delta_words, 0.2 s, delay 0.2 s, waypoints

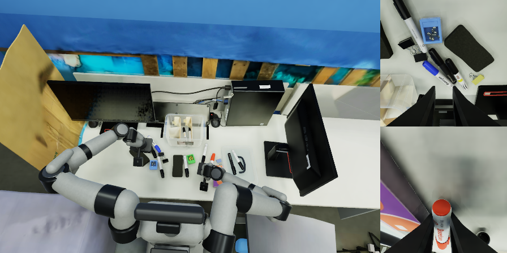R 134 1186 450, 27 90 35, -95 18 27, 17. L -217 1027 498, 2 99 14, -100 1 7, 19. Camera 1202, 2 85 53, 100 -2 0

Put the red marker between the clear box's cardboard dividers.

R right 3 up 6 tipnear 1 close 4 L right 0 tipaway 0 close 1
